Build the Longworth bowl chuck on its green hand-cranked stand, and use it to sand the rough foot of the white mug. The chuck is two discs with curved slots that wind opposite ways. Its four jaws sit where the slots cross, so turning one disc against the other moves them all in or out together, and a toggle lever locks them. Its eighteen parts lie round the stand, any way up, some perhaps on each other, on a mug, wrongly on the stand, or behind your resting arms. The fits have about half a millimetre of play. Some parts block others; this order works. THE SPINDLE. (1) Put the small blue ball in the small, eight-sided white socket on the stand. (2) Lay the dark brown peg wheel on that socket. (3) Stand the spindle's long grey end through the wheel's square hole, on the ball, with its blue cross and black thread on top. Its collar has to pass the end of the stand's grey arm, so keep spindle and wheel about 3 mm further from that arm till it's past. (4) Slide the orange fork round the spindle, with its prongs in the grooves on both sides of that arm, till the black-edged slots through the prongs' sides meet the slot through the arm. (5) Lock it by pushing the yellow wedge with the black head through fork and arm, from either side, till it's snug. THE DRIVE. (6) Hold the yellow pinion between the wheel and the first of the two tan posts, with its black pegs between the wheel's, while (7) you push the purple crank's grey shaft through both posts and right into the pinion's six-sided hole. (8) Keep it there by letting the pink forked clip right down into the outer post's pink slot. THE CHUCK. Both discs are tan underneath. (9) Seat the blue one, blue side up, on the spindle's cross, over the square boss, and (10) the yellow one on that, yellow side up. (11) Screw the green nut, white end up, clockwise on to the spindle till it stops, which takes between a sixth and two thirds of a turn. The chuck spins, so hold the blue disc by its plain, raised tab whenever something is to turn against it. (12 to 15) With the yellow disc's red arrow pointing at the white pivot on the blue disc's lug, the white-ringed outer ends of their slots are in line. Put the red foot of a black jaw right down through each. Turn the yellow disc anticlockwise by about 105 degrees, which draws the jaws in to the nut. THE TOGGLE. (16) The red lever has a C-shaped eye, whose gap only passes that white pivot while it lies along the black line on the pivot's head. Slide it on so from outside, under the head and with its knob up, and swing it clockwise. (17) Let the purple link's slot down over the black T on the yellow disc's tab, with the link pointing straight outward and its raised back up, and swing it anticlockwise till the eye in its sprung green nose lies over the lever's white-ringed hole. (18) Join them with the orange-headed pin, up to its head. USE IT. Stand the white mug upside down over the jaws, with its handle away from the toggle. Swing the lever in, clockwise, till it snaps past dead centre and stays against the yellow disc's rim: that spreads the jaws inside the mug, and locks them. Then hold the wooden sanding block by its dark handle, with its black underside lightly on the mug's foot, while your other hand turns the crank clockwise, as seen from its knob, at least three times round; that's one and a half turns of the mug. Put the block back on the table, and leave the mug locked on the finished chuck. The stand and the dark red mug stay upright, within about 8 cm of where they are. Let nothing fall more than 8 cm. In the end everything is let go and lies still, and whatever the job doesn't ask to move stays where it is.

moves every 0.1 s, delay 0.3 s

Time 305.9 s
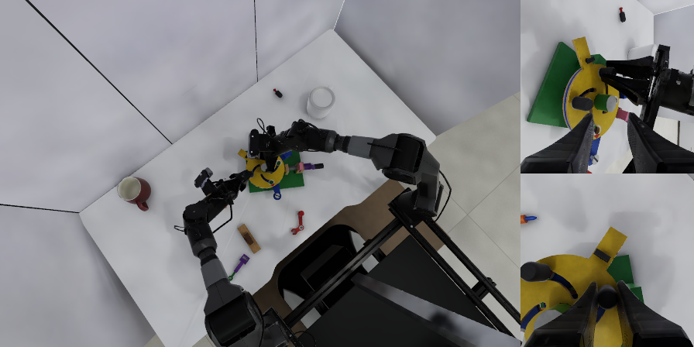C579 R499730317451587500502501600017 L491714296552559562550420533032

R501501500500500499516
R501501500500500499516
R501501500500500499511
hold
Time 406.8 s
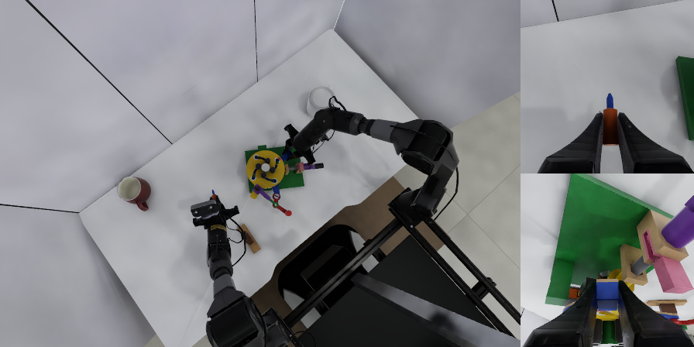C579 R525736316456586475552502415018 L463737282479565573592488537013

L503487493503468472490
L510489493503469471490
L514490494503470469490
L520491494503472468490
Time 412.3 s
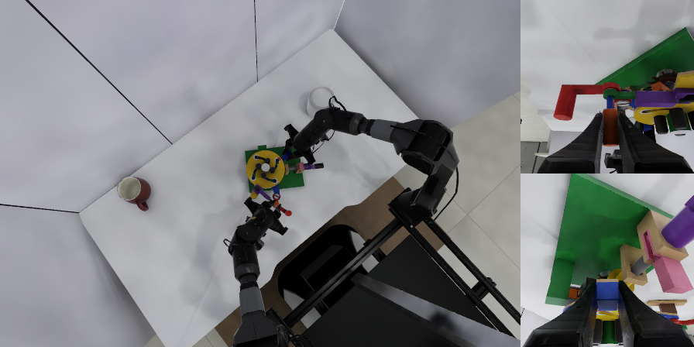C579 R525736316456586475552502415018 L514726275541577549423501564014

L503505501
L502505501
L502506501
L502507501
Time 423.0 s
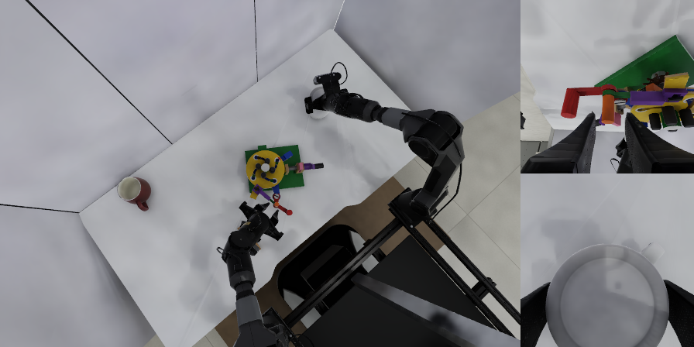C579 R556740371486586548597502525099 L511723271541577549423500564028

R500501499499500499489
R501501499500500500489
R501501499500500500489
hold
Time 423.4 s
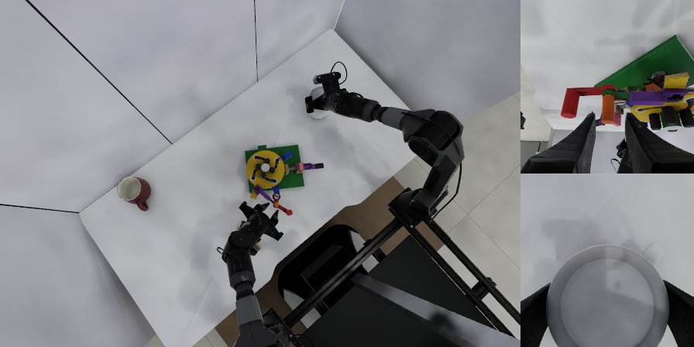C579 R556740371486587548597502525093 L511723271541577549423500564028

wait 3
R500496499
R500492499
R499483499
R499473499
R494464499501499501490
R488457501504498503490
R476450500507496506490
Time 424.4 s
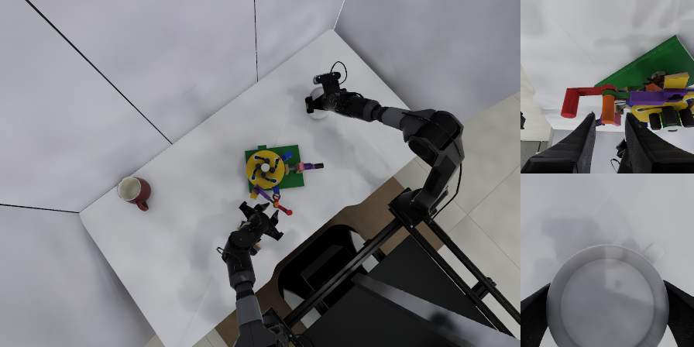C579 R557739370488588546597500525093 L511723271541577549423500564028

R469447498508495508490
R459444489508492509490
R453441482508490509490
R446442471507487508490
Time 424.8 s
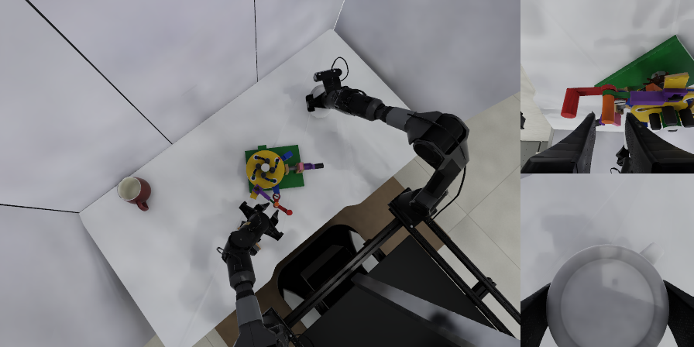C579 R554731369487587547596500526093 L511723271541577549423500564028

R442443463506485507490
R442448455504484506490
R444452449503484506490
R448456444503484505490
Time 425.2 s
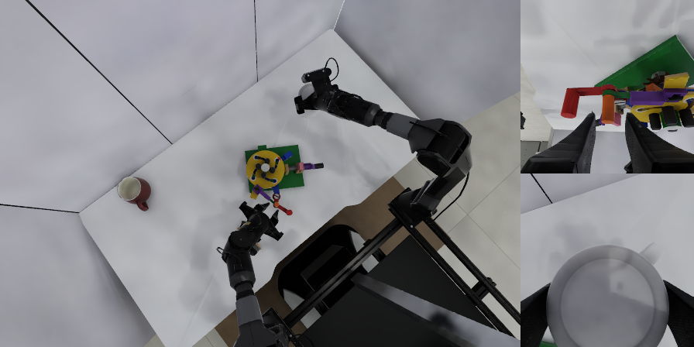C579 R539719361477584549592503538093 L511723271541577549423500564028

R451458441502483505490
R455462438501483505490
R458465435501482504490
R463476433500482502490
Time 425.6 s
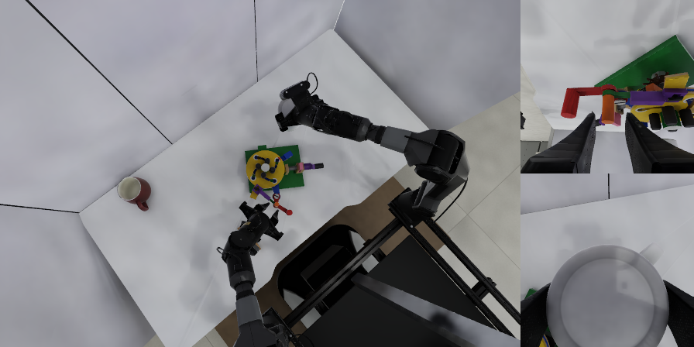C579 R522710343468583545584503554093 L511723271541577549423500564028

R466485433499482500490
R473497441499485498490
R478505449499487496490
R485503465499491498490
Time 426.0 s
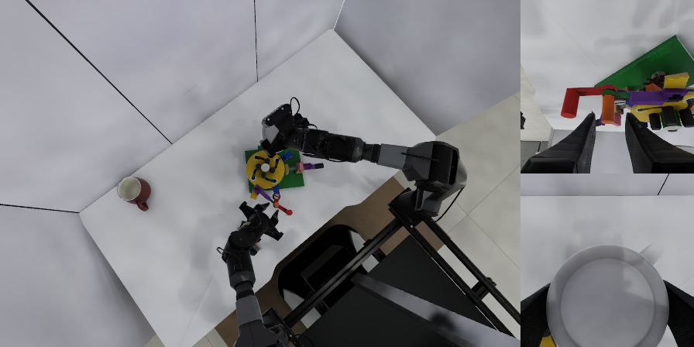C579 R511706322461584537572503569093 L511723271541577549423500564028

R489498478499494500490
R492492489500496502490
R495492493500497502490
R496492494
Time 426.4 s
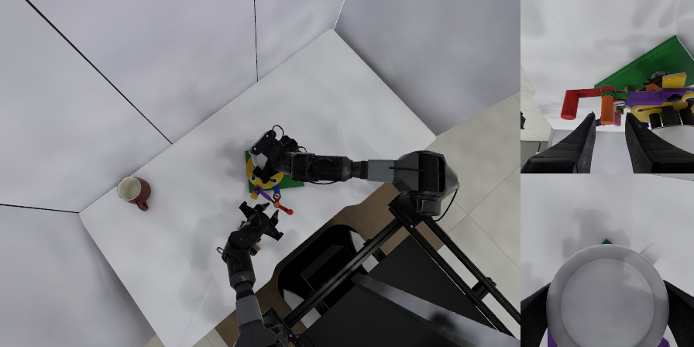C579 R506710309463587532564500576093 L511723271541577549423500564028

R496492494
R496492494
R496492494
R496492495
R496493498
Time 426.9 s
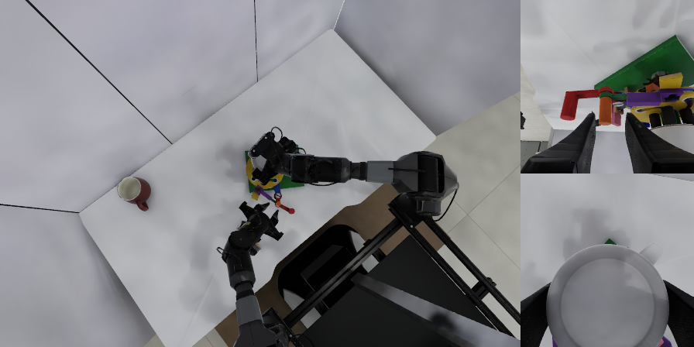C579 R506710309462587531564500577094 L511723271541577549423500564028

R497492501
R498494502
R499496502
R500497502
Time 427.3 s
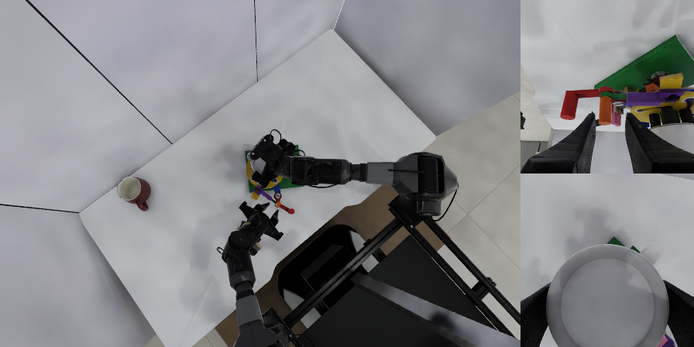C579 R505710307461587530562501578094 L511723271541577549423500564028

R500497502
R500497502
R500497502
R500497501
R500498501
R499498500
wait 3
R500502500
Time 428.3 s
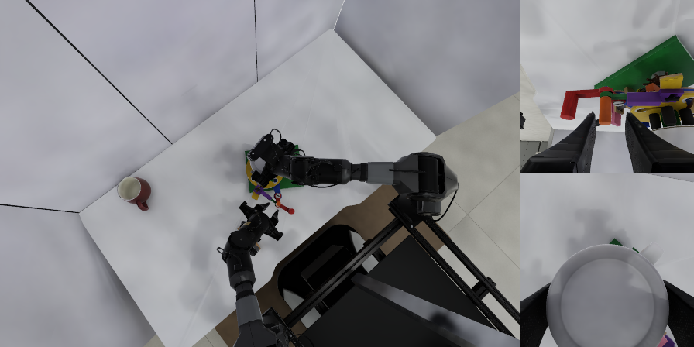C579 R505709307461587530562501578094 L511723271541577549423500564028

R500504500501501501490
R500506500
R501508501
R502509500
R502509499
R501510499
R501511500
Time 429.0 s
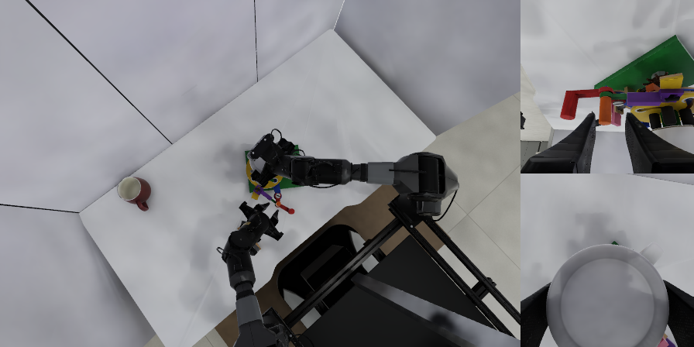C579 R505710307460586531563501578094 L511723271541577549423500564028

R501513500
R502515500
R502515500
R502516500
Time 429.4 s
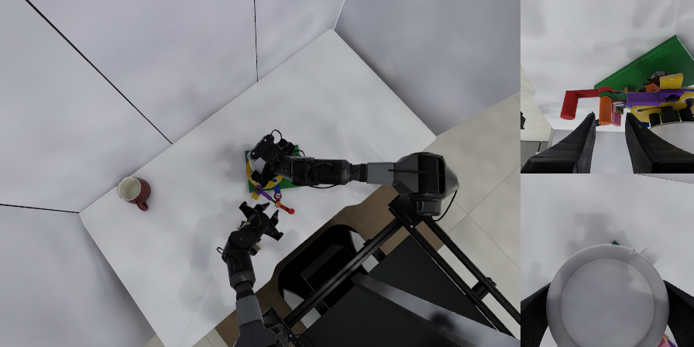C579 R504711307459586531563502578094 L511723271541577549423500564028

R502516500
R502517500
R502518500
R502518500
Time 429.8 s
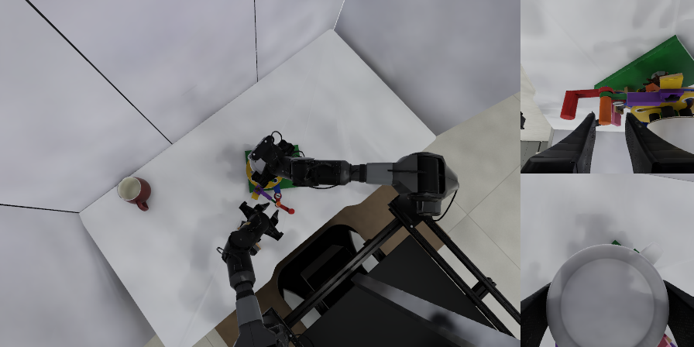C579 R505713307459585531563502578094 L511723271541577549423500564028

R502517500
R502515500499500497490
R502513500499500497490
R502512499500499497490
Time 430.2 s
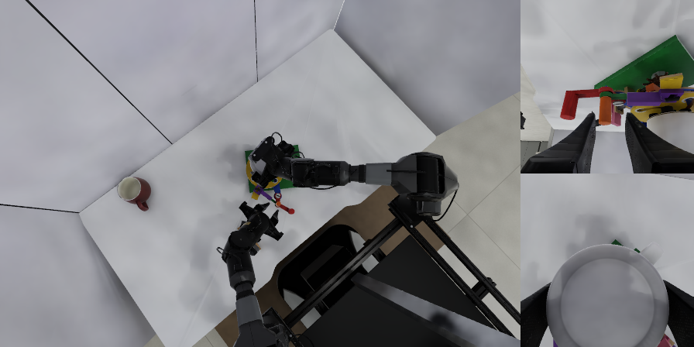C579 R505715307458585531563502578094 L511723271541577549423500564028

R502511499
R502511499
R502510499
R501507499
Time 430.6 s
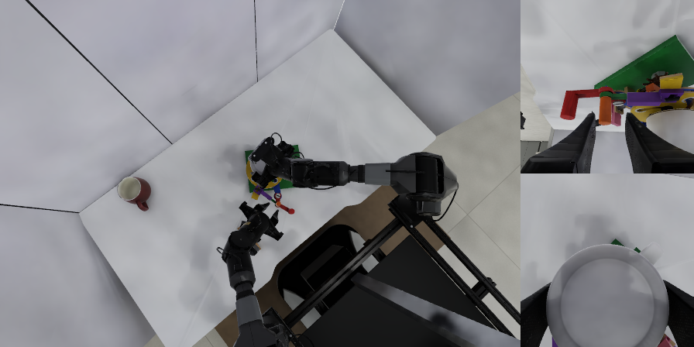C579 R505716307459585531563502578094 L511723271541577549423500564028

R501504500
R501503500
R501503500
R501503500
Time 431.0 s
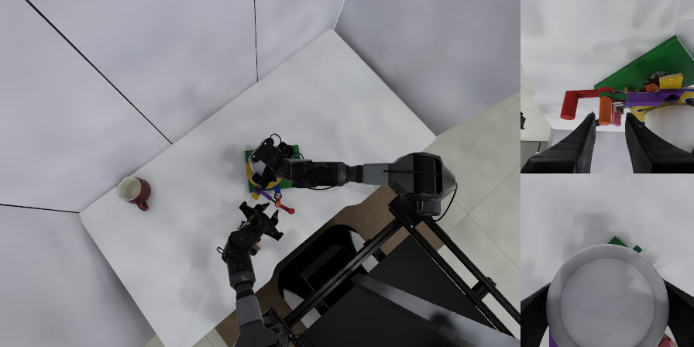C579 R505717307459586531562501578094 L511723271541577549423500564028

R501503500
R501502500
R501502500
R501502500
R501502500
R501502500
R501502500
R501502500
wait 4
R501501500500501500514
R501501500500501500507
R501501500499501500506
hold
hold
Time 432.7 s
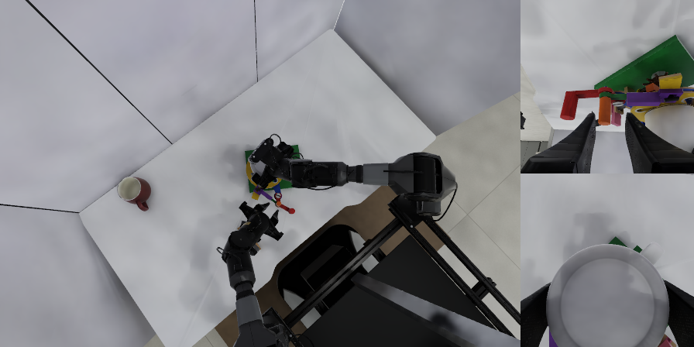C579 R505718307459586531562501578099 L511723271541577549423500564028

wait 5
R501496499
R502493497
R505484494500499500500
R508476491
R510468490 L502498500501503502500
R511465488 L504496501502506504500
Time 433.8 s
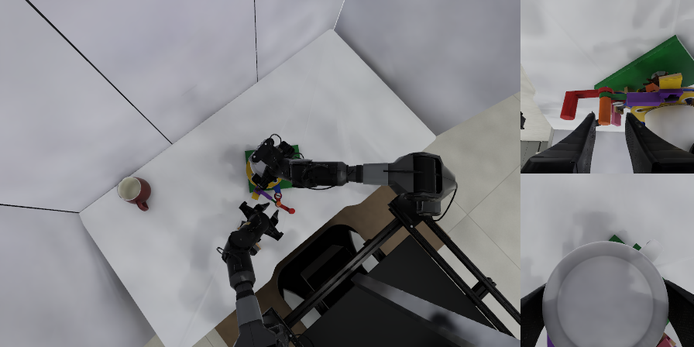C579 R506718307461587531563501578100 L511723271541577549423500564028

R511470490498501501500 L509493503504514508481
R510475493496503502500 L515489504506520512481
R510481497492507503500 L519486504507526515491
R509484502489511505500 L519486503508529517500
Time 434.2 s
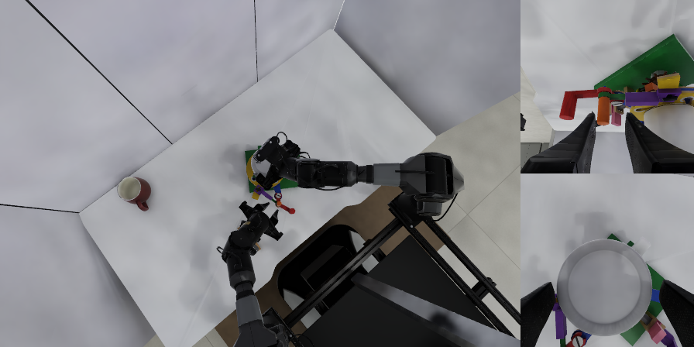C579 R509708305460586531564502577100 L511722272541577548426497567019

R510483507485517507500 L519485503509531519500
R512481511481521509500 L520485503509532520500
R513479512478525511500 L519487503509533521500
R514478511475526511500 L518490503508534522500
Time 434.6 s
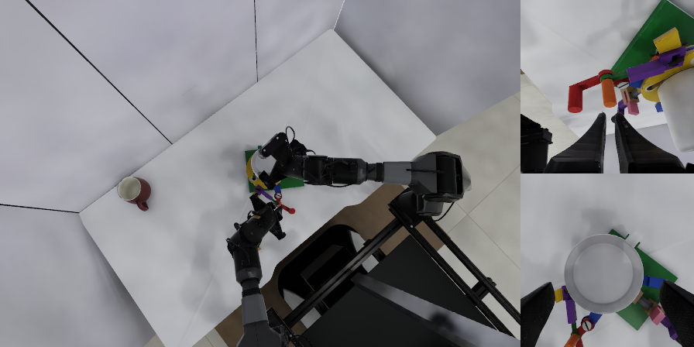C579 R512704305460588526571512569100 L517718274541581543451480585009

R513483510474527510500 L517495502507534523500
R513488509473527509500 L516501502506534524500
R511497508473527507460 L515509502504534524500
R510504507472527505460 L514514503502534524500
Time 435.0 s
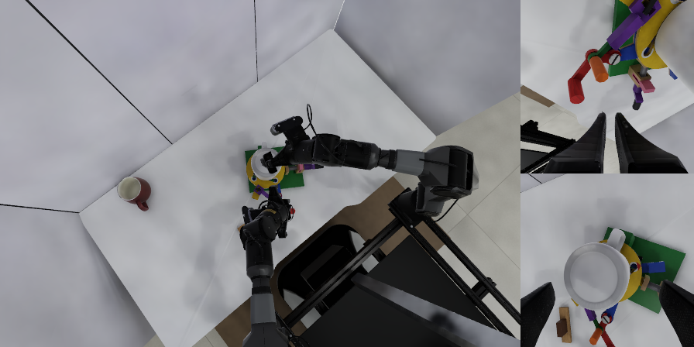C579 R516699310457589516586535539100 L523713276536585537492463593009

R510517507471527502460 L514518504501534525500
R510525506471526500466 L514520505501534525500
R509534506471526497479 L512520505501532523500
R508542506471526495493 L511518506501529521500
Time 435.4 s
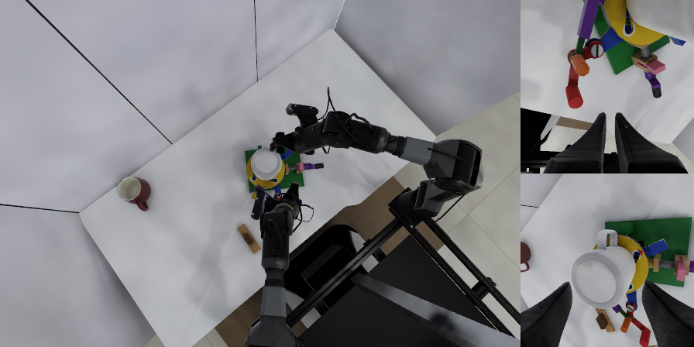C579 R519699314453588504588547498053 L528715276526592529535463586009

R508546506472526494500 L508514505501522516500
R508547506472526494500 L506510504500516512500
R508545506474526494500 L503507502500509507500
R508543507474526494500 L502505501500505504500
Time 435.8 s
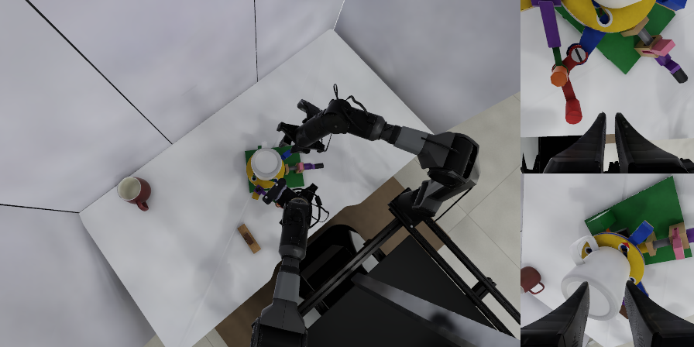C579 R523710316456589489583536458033 L532720278513596523568474569009

R508537506478524495500 L502504500500503502500
R508532504480522495500 L502504500
R506523502486515496500 L502504500
R504516501490510497500 L502504501
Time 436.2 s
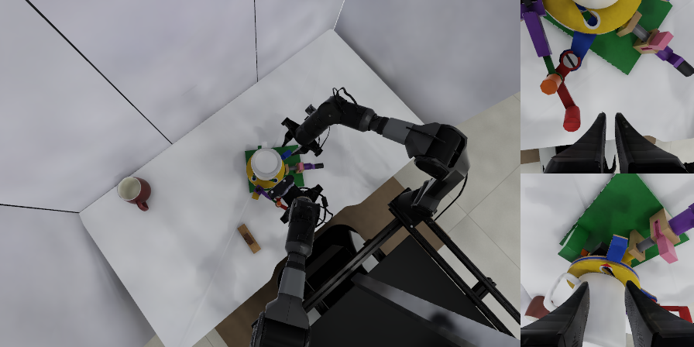C579 R526723318458588477569515429033 L533721278509597523574478564009

R502510499495505499500 L502503501
R501506498497503499500 L501502501
R501505497
R501505498
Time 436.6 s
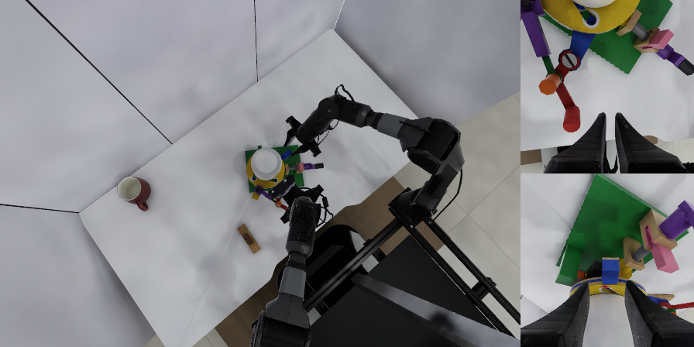C579 R527728319457586473559504419033 L533722278509597522575479563009

R501505498
R501505498
R501504498
R501503498
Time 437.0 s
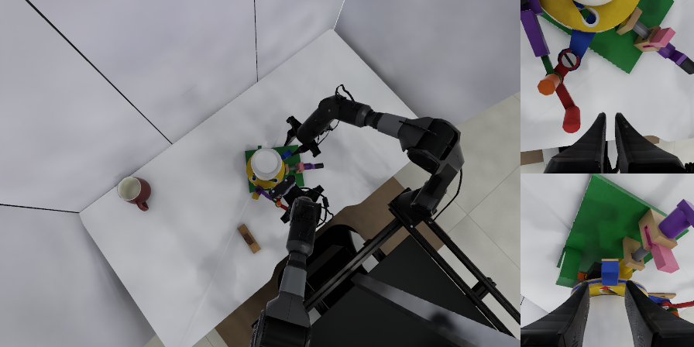C579 R527728319457586473558503419033 L533722278509597522575479563009

hold
hold
hold
hold
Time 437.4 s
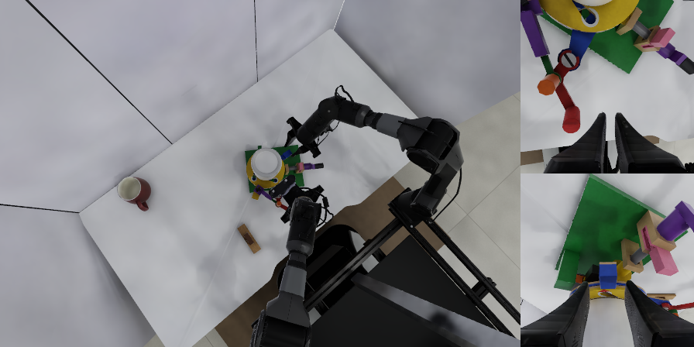C579 R527729319457586472557502418033 L533722278509597522575479563009

R498503498 L500504500
R496507497 L500508500
R494510496 L500513500
R494511495 L500516498
R494510494 L499517496
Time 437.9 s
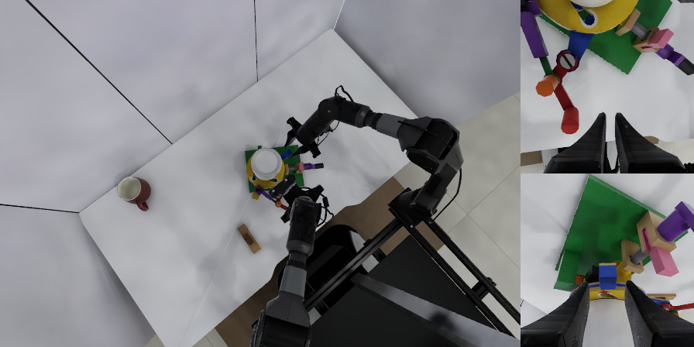C579 R527730319457586472557502418033 L533722279509597523575478563009

R495508495 L499515496
R495507495 L499513496
R496504496 L499510497
R497504496 L499510496
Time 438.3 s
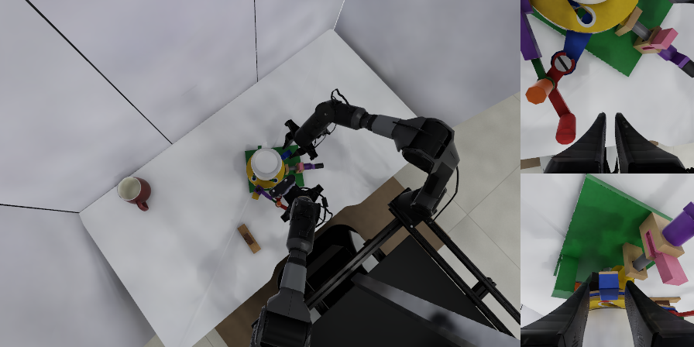C579 R526734318457586472556501417033 L533726279509597524575478562009

R497504497 L499511496
R497504497 L499511496499500501500
R498502497 L499508496
R498501497 L499506496
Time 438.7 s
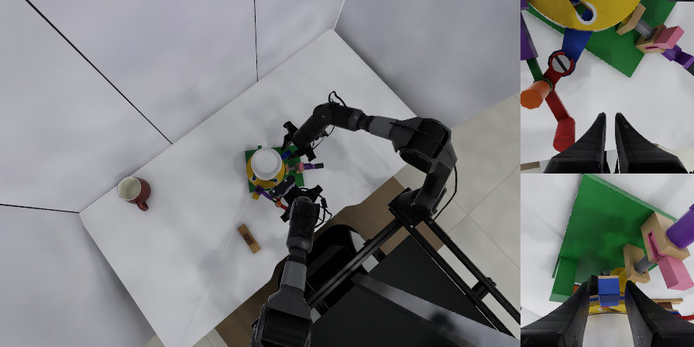C579 R525735318457586472556501417033 L534729279509597524575478562009

R499500498 L499504496
R499500498 L499504495
R499500498 L499504495
R499500498 L499504496
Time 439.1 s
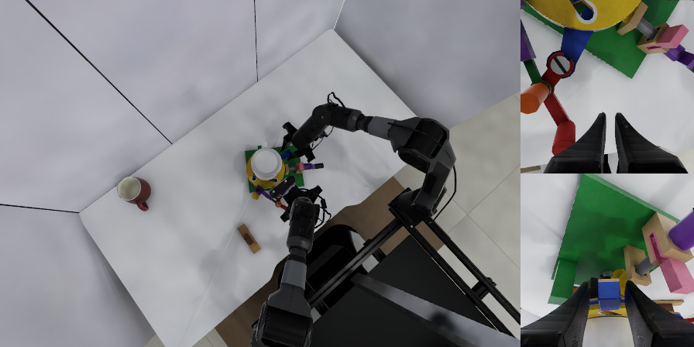C579 R525736317457586472556501417033 L533730280509597524576478562009

R499500498 L500503497
L500502498
hold
hold
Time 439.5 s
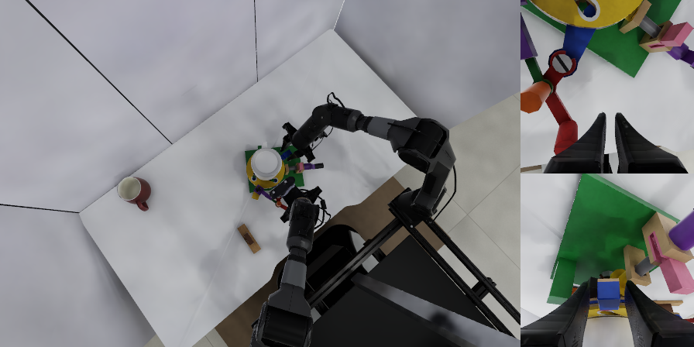C579 R524736317457586472557502418033 L533730279508597523576478562009

hold
hold
R500500500500500500476
R500500500500500500476
R500500500500500500489
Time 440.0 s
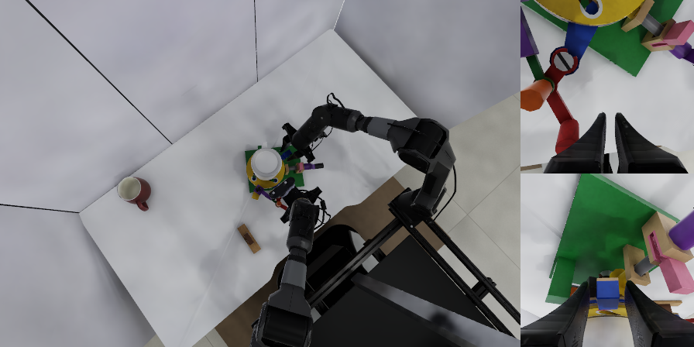C579 R524736317457586472557502418033 L533731278508597523575479562009

R500500500500500500492
R500500500500500500492
R500500500500500500492
hold
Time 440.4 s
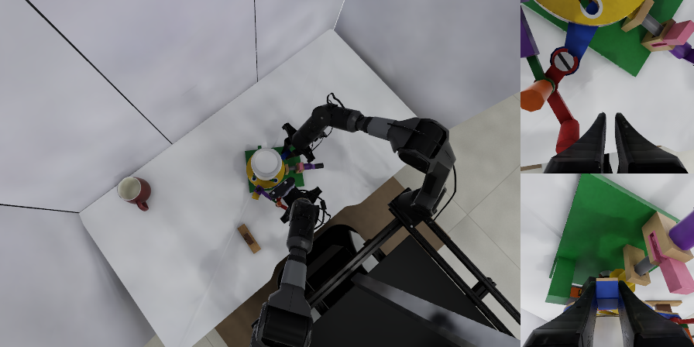C579 R524736317457586472557502418018 L533731278508597523575479562009

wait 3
L498500498
L497499495
L493499490
L490497486
L486495485
L483494485
L481494486
L479495486
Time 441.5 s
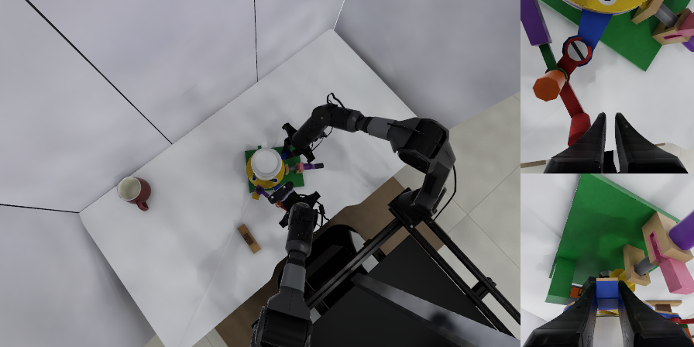C579 R524736317457586472557502418018 L531732274508597521576480562009

L478495488500499500500
L477496489
L476497491
L475498492
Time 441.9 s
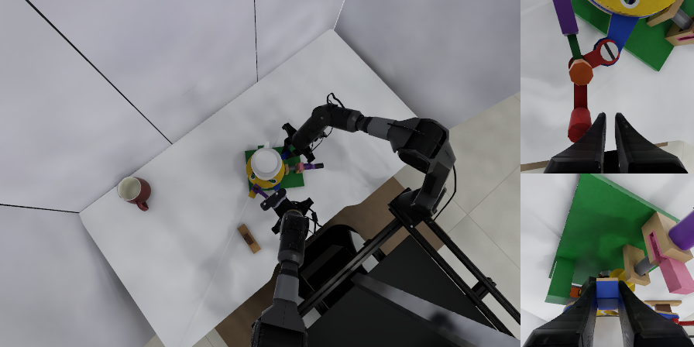C579 R524736317457586472557502418018 L525731270508597523576479562009

L476498493
L476499495
L476499496
L476500497
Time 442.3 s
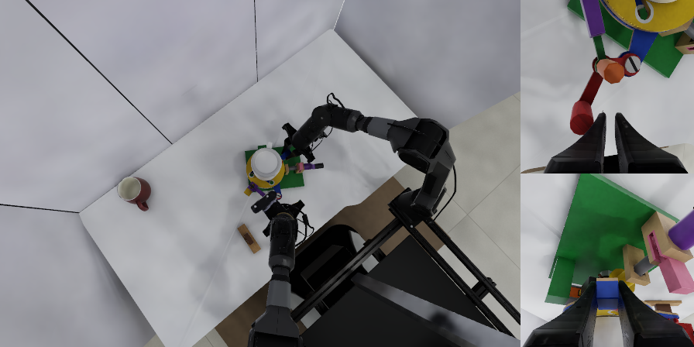C579 R524736317457586472557502418018 L519731269508597524576478562008

L475500499
L473500502497498500500
L473501504497498501500
L473502505497498501500
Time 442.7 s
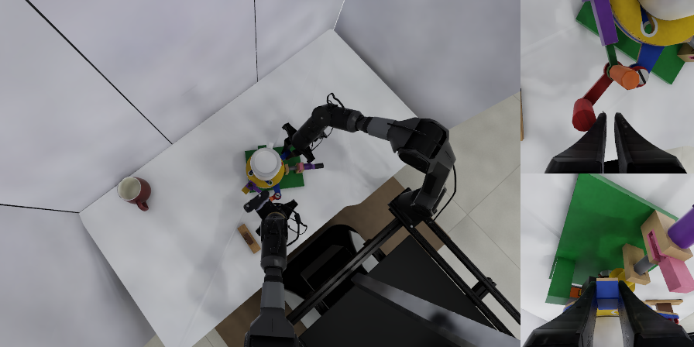C579 R524736317457586472556501417018 L514730270509596526576476561008

L473502508497498501500
L473502509497498501500
L474502511
L475502512
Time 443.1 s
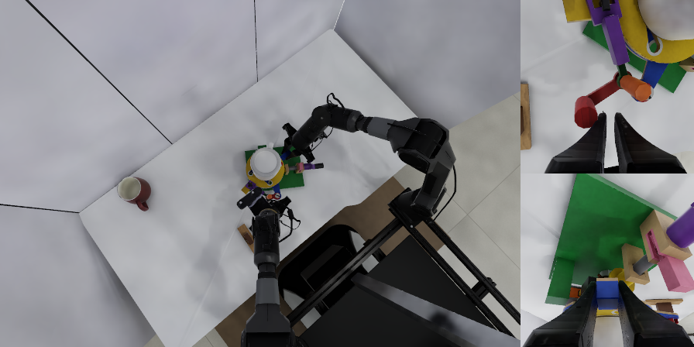C579 R524736316457586472555500417018 L510729273510596525576476561008

L475502512
L476502513501498503500
R500500501502498501490 L476502515502498503500
R499500502502498501490 L475501516503498503500
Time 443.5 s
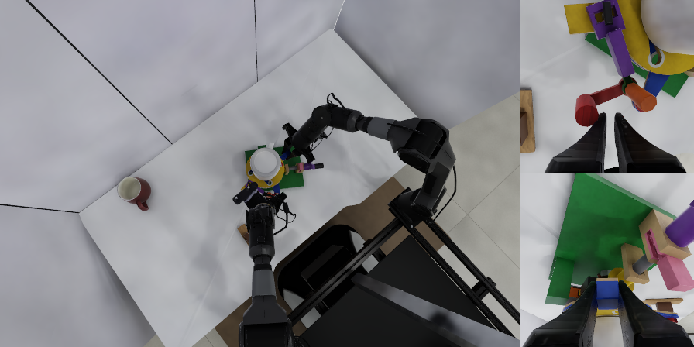C579 R524736316457586472555500417018 L508730275512597520575478562008

R499500501502498501490 L475501514503498503500
R500500501 L481503507
L489500508
L495497508
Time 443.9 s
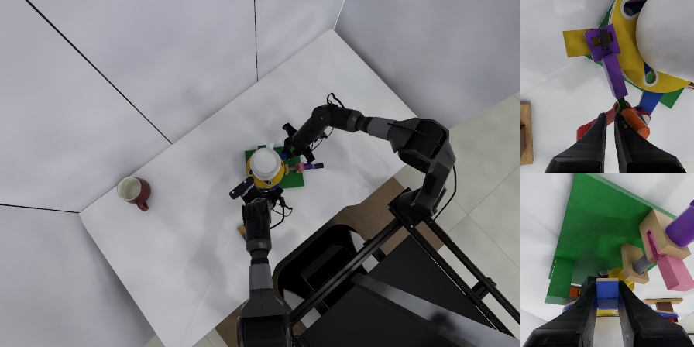C579 R524736316457586472557501418018 L503730279510597523575478563007

L496496505
L497496503
L497496502
L497497502
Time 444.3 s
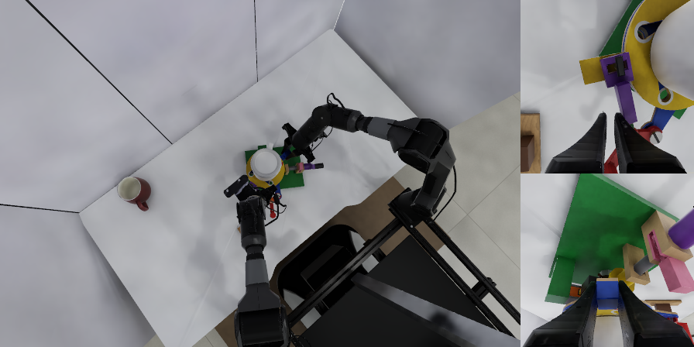C579 R524736317457586472557502418018 L501731280509597523575479563007

L497497502
L498497501
L499498500
hold
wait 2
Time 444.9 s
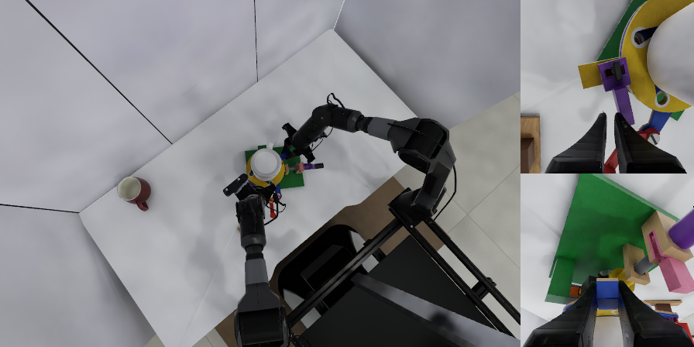C579 R524736317457586472557502418018 L501730281509597523575478562007

hold
L500495499
L499490499
L500481497
L501473496501499501500
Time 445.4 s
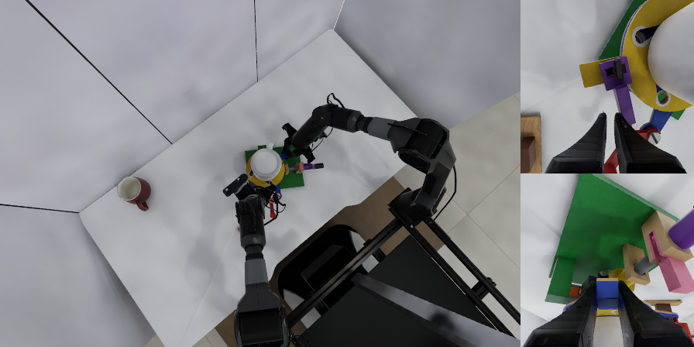C579 R524736317457586472557502418018 L501730281509597523575479563007

L505470494501498503500
L508471492502496505500
L516473488502493508526
L520474486504491510526
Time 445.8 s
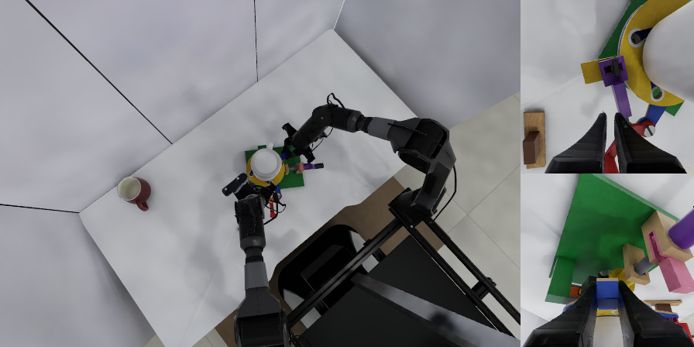C579 R524736317457586472557502418018 L500725279508597522575480563007

L522486479503489513513
L521497476501488513500
L515503480501490511500
L510507484501492509500
